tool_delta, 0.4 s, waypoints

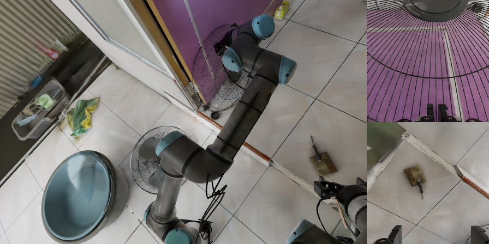R 228 760 87, 4 87 49, -100 -1 9, 88. L -95 787 694, -58 67 47, -63 0 -78, 9. Camera 1350, -29 88 38, 95 31 0

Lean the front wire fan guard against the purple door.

L501500485500500500509
